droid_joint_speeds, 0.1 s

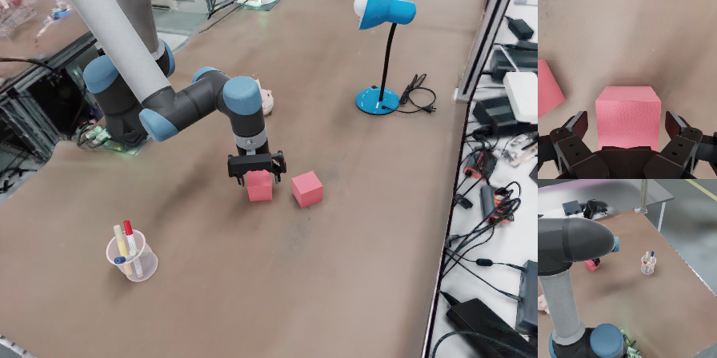R joints -204 -68 115 -137 -90 41, 538 -95 48, 0 0 -100, -90 -43 0, 85. Camera 882 -603 762, -34 56 -76, 90 42 -11

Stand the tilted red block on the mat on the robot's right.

[0.01, -0.01, -0.04, 0.08, -0.02, 0.02, 0.47]
